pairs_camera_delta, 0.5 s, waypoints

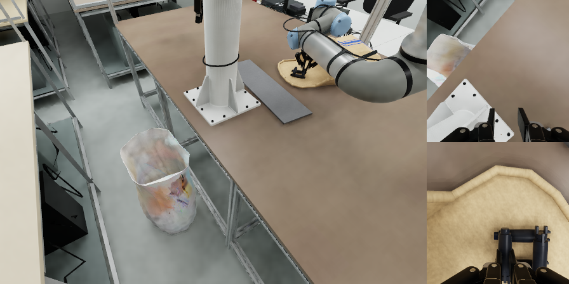R 466 -365 1104, 1 65 76, -92 -29 27, 12. L -66 -554 974, -19 78 59, 24 -54 80, 33. Camera 634, -2 -66 -75

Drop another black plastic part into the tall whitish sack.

R: position x=-1 y=-27 z=-34 grip=-12 | L: position x=+0 y=+0 z=+0 rotation rx=+0.0 ry=+0.0 rz=+0.0
